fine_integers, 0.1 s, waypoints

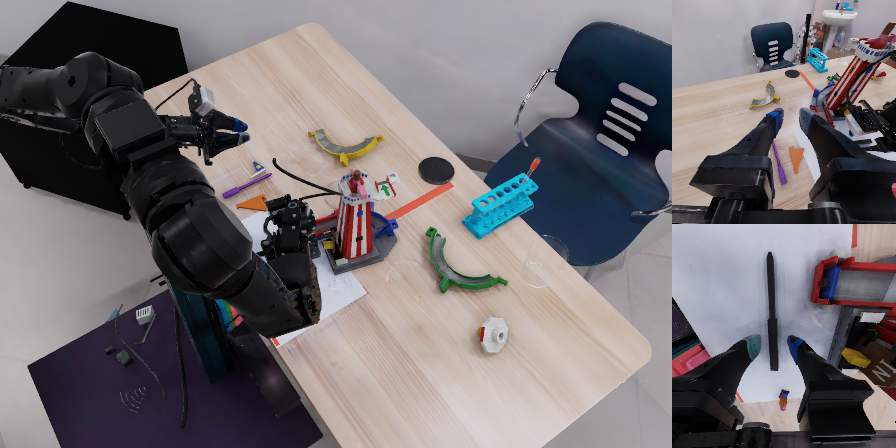R 200 17 20, 1 22 -98, 97 -24 -4, 33. L 236 215 202, 90 -34 -27, -35 -94 0, 19. Camera -98 -572 1094, 33 47 -82, 83 -56 1
19956,1655,2029,-23390,-18283,-2178,3328,23629,21541,20222,23055,-4155,17545,1948

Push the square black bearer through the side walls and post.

19722,1949,1732,-23301,-18357,-2061,0,23570,21466,20198,23052,-4182,17526,2026
